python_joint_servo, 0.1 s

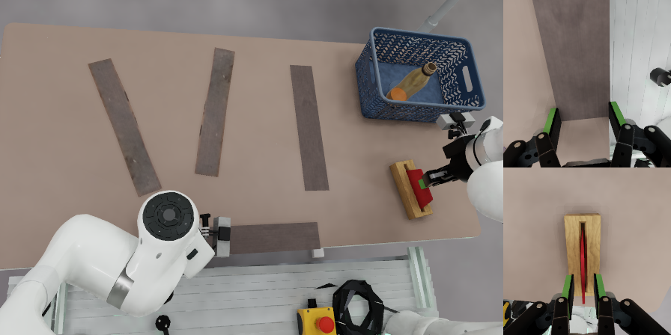R joints 2 -28 -1 -155 0 127 -7, 370 -408 93, 0 -1 -100, 19 -98 1, 29. L joints -23 -28 -19 -169 -12 142 63, 253 211 7, 1 -1 -100, -100 -2 -1, 64. Camera 146 208 857, 31 -21 -93, -5 -98 20
right.servo_j([0.031, -0.491, -0.020, -2.703, -0.007, 2.220, -0.125])
right.gripper.move(0.029)
left.servo_j([-0.394, -0.494, -0.339, -2.945, -0.218, 2.484, 1.091])
left.gripper.move(0.064)

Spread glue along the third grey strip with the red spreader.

right.servo_j([0.032, -0.452, -0.020, -2.730, -0.007, 2.286, -0.124])
right.gripper.move(0.000)
left.gripper.move(0.024)
